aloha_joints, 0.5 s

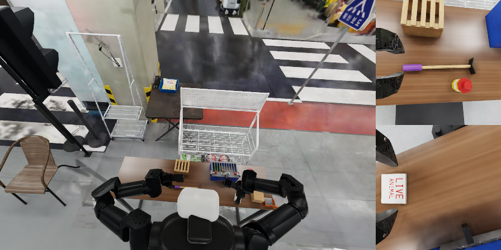R joints 72 -119 -37 -119 -59 55 12, 303 -356 27, -3 -6 -100, 94 -34 0, 75. L joints -55 60 -70 -145 13 76 -44, 351 137 148, 20 -26 -94, -98 0 -21, 34. Camera -51 58 1303, 64 0 -77, 4 -100 3
[-0.962, 1.041, -1.228, -2.530, 0.219, 1.320, -0.767, 0.37, 1.260, -2.086, -0.649, -2.070, -1.029, 0.961, 0.201, 0.82]

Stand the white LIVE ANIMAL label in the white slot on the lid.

[-0.962, 1.041, -1.228, -2.530, 0.219, 1.320, -0.767, 0.39, 1.274, -2.096, -0.653, -2.055, -1.031, 0.952, 0.199, 0.30]
